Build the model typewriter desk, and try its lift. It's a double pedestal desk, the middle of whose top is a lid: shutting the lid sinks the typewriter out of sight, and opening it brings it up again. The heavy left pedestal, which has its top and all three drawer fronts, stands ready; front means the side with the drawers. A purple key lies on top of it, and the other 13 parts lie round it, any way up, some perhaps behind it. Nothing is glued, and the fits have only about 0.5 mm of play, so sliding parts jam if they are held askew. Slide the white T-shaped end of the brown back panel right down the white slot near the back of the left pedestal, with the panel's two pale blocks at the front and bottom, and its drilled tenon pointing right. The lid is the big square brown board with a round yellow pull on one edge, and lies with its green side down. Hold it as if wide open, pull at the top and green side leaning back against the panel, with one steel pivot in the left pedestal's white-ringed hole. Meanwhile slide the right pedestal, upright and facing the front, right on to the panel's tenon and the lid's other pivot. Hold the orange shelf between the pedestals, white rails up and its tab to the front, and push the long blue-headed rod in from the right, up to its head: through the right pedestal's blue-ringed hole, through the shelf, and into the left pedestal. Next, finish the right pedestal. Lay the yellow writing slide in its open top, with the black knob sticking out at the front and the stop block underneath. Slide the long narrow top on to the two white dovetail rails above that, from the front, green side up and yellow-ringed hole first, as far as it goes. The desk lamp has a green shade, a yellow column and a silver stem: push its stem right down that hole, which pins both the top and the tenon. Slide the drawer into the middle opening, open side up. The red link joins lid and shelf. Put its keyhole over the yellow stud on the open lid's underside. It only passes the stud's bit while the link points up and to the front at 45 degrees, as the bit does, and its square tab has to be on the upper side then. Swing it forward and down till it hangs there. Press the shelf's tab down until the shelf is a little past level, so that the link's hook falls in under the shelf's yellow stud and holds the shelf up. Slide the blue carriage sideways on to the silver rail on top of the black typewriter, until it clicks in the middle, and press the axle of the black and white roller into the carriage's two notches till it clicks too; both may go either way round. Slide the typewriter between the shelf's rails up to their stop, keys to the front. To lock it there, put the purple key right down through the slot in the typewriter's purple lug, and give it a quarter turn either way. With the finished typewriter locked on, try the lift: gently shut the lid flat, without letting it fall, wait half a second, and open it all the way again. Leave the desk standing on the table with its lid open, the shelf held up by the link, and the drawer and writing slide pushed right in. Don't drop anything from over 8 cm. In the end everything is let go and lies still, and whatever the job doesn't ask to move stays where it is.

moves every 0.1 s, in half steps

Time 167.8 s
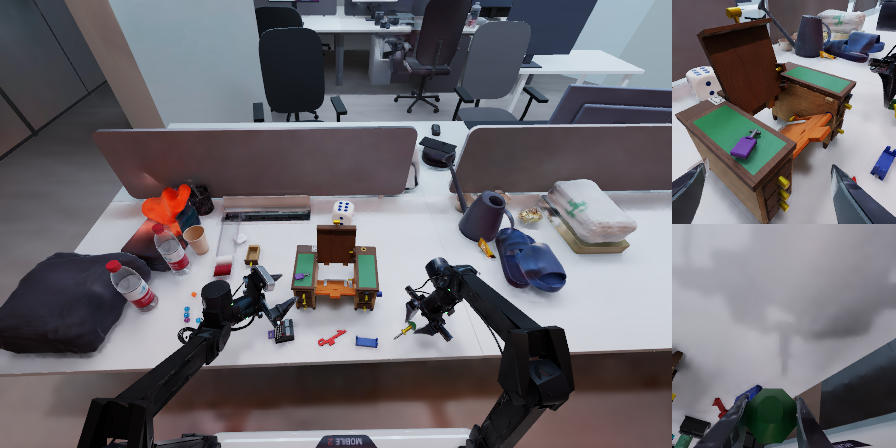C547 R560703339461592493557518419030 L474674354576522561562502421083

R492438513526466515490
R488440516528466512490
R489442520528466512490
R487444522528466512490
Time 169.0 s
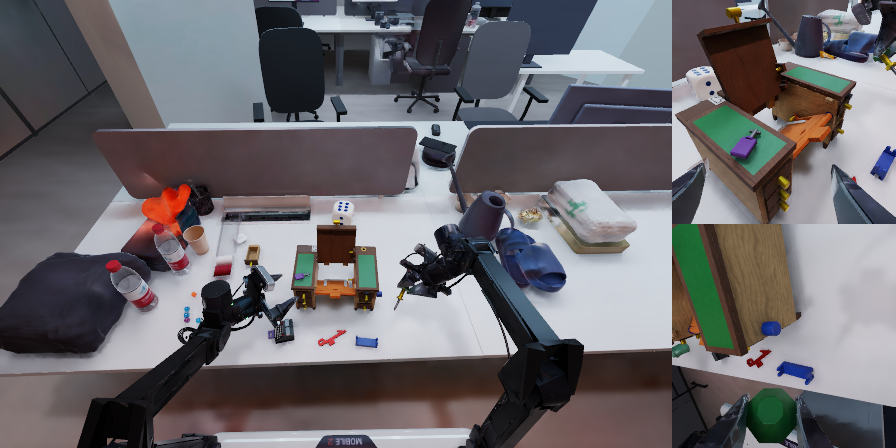C547 R552678354445583510581556480030 L474674354576522561562502421083

R474462534531466508490
R475464536531466508490
R473464538533466508490
R473464538533466508490
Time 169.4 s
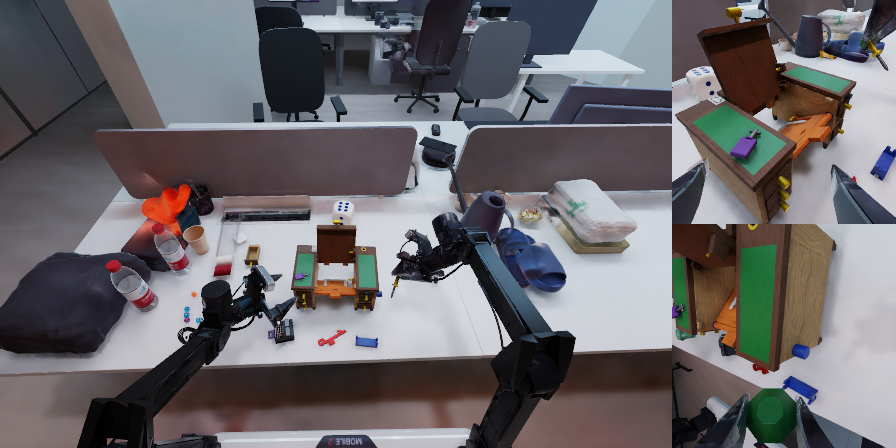C547 R548672362439579513580560507030 L474674354576522561562502421083

R471464538533466508490
R471466540535468505490
R471470538535468505490
R471470540535468507490
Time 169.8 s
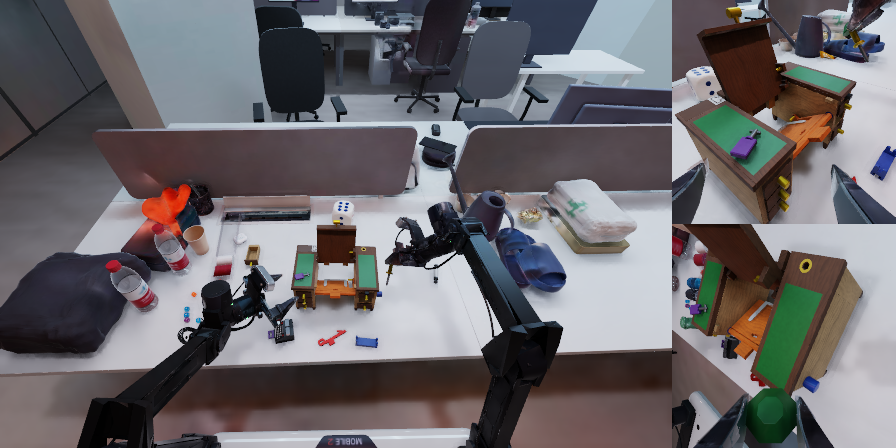C547 R543667370434574516573558536030 L474674354576522561562502421083

R472470544537468507490
R472472544537470507490
R470474543539470505490
R470476543539470505490
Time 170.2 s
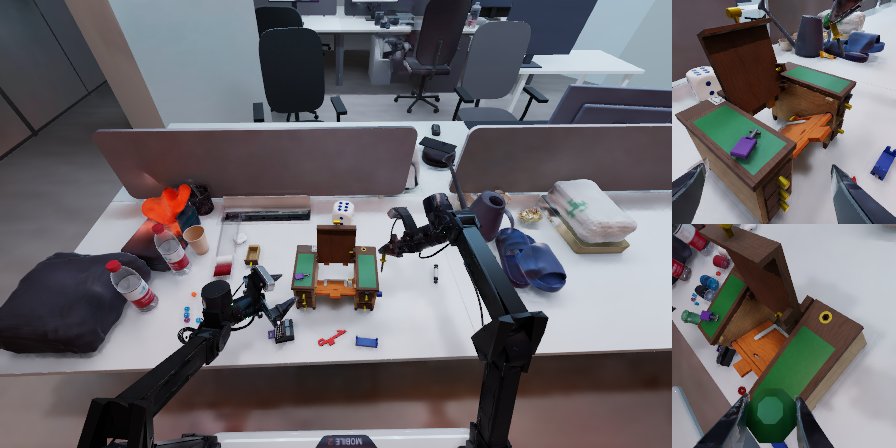C547 R538664379430569519564549559030 L474674354576522561562502421083

R470476545539468505490
R470480545539470507490
R471484542537470505490
R470488543539470505490
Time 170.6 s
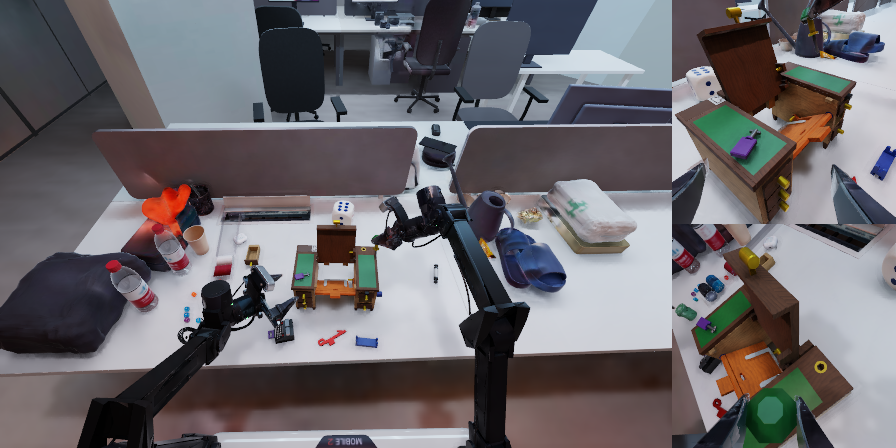C547 R533662388425563520551535578030 L474674354576522561562502421083

R469492541539472505490
R473498536539474505490
R476500534537476505490
R481498527531480506490
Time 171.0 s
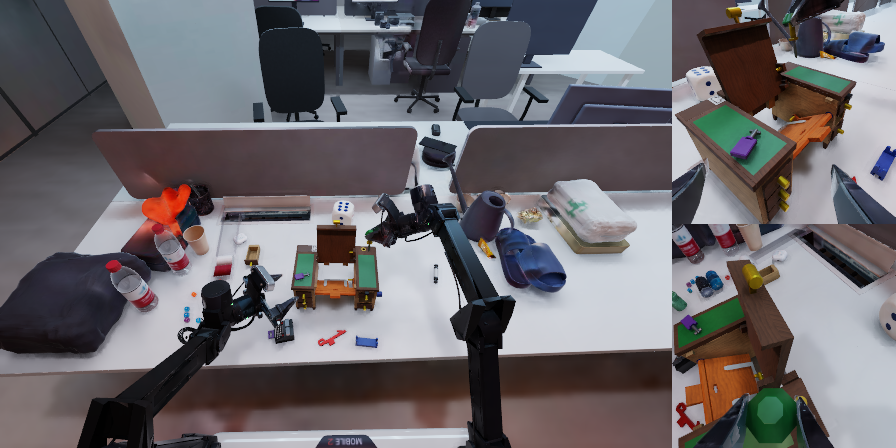C547 R529664394422558521539519590030 L474674354576522561562502421083

R484500518525484505490
R487498512523486505490
R489500510521488503490
R491502507519490503490
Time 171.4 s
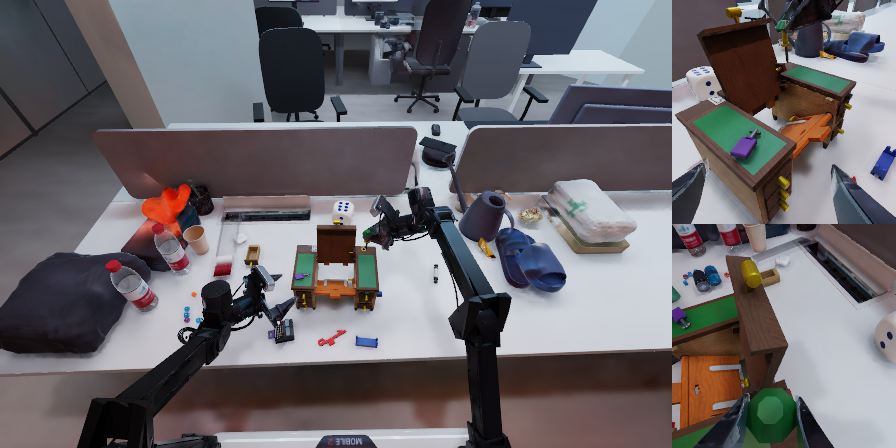C547 R528667396420556521533511594030 L474674354576522561562502421083

R493496507515492504490
R494494503515492504490
R494492503519490505490
R496492501515492504490
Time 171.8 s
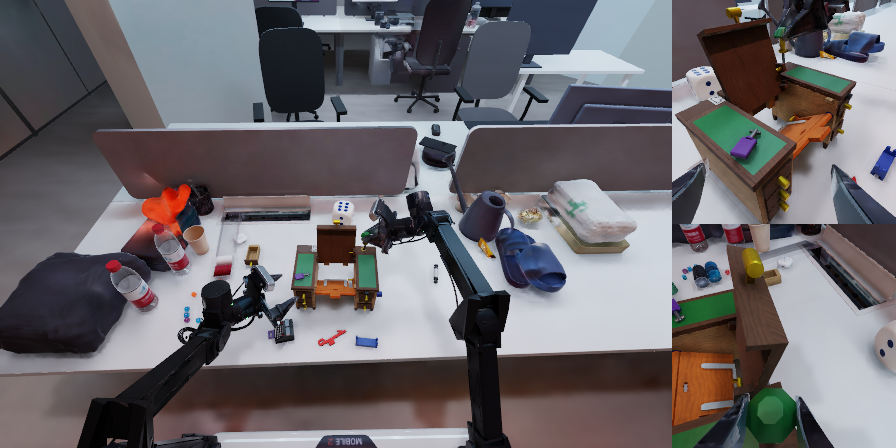C547 R527670397418554521528505596030 L474674354576522561562502421083

R498486502510496503490
R500486502508498501490
R500486502506498501490
R500486502506498501490
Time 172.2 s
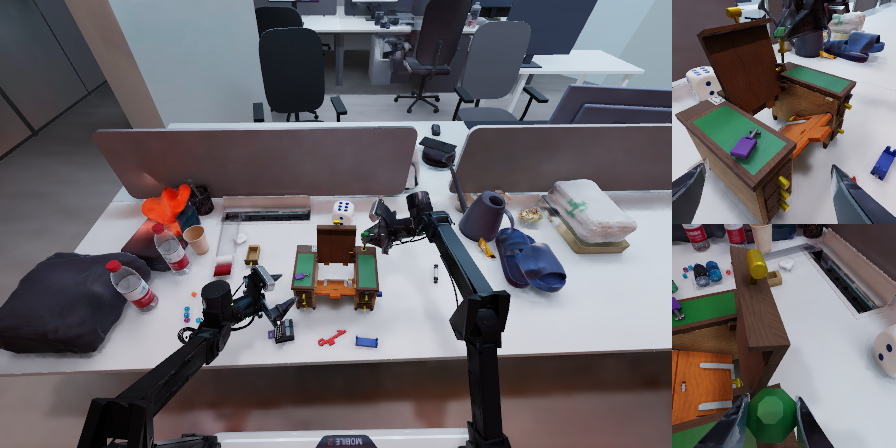C547 R527669397418553521527503596030 L474674354576522561562502421083

R500486500
R502490500
R500492500
R500492500
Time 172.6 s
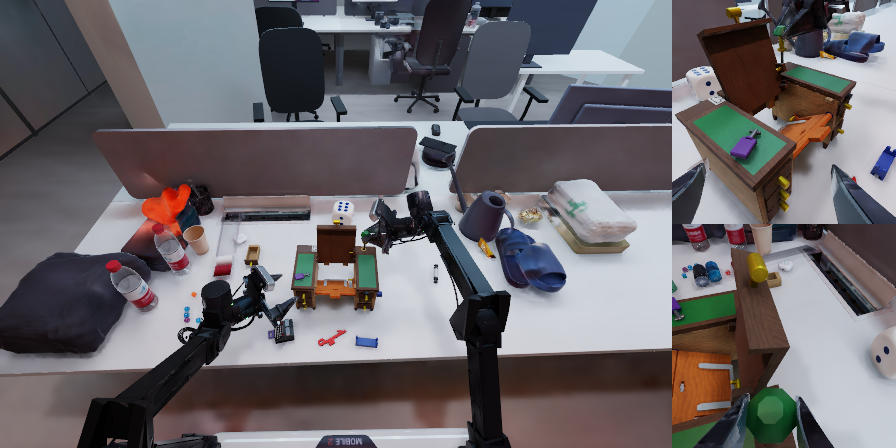C547 R527669397418553522527502596030 L474674354576522561562502421083

R500492500
R500494498
R500496500
hold
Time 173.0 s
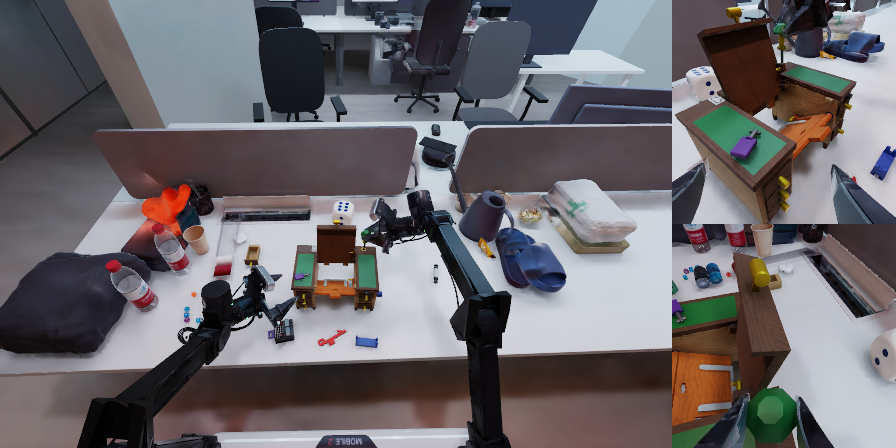C547 R527668397418552522527501596030 L474674354576522561562502421083

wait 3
R498504500
R496510501500500502490
R498508500
R498504500
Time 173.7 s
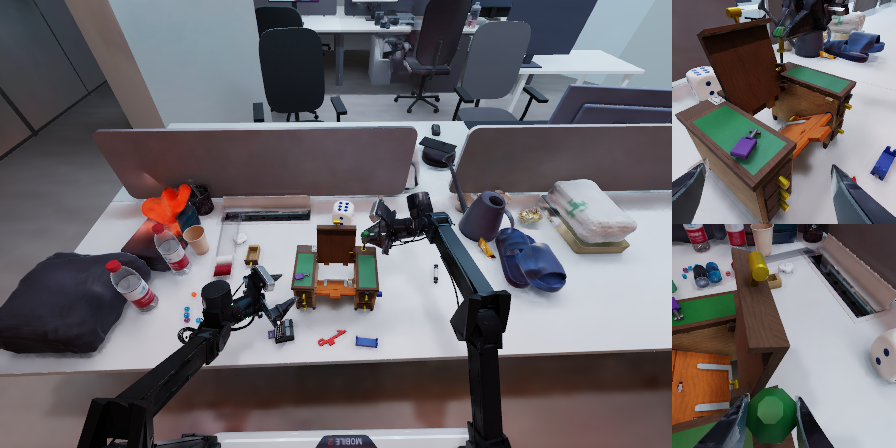C547 R527669397417552522526501596030 L474674354576522561562502421083

R498496500
hold
hold
R500504500
R500510500
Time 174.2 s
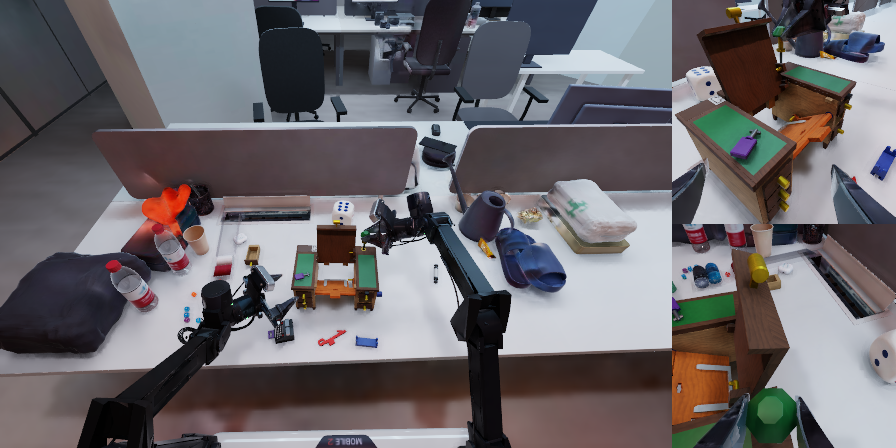C547 R526669397417552522526501596030 L474674354576522561562502421083

R500512500
R500512500
R500512500
R500508500
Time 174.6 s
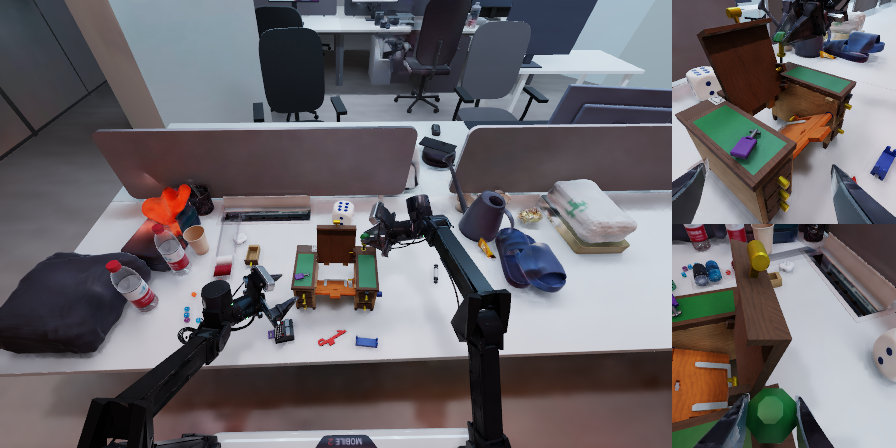C547 R526671397417551522526501597030 L474674354576522561562502421083

R500504500
hold
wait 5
R500510502
R500518500
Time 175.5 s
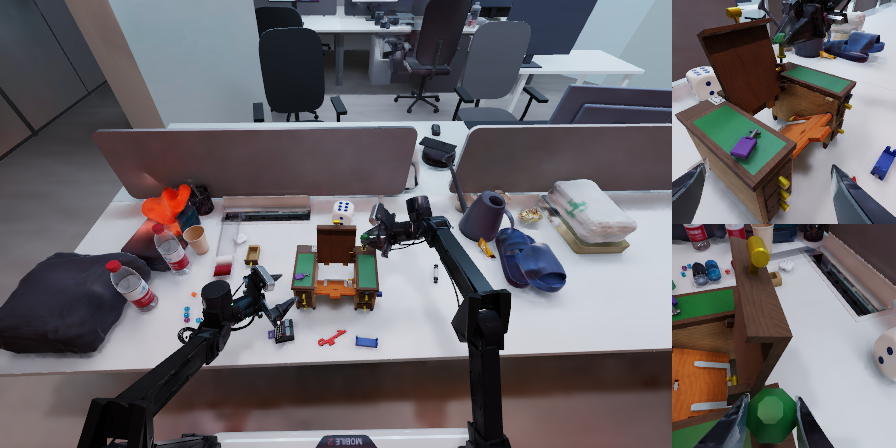C547 R526673397417551522526501597030 L474674354576522561562502421083

R500522500
R500520502
R498512502
R500512502
